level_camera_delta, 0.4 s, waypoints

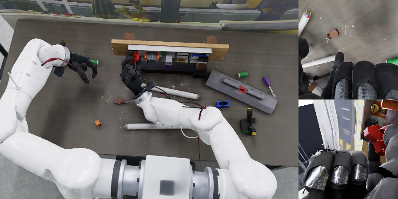R -51 1023 557, 21 -18 96, 81 59 -7, 11, tips 12 -141 200, 11 -155 186, 2 -128 109, 15 -127 98, 24 -125 89. L -248 1067 476, 41 59 -70, 23 68 70, 49, tips -27 128 196, -16 185 192, -18 123 105, -6 123 92, 0 126 80. Camera 1253, 1 94 34, 100 -1 0

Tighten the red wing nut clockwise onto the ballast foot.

R501501502500501504489i501502499 L500500500500500500502t501500500i501499500r500500500
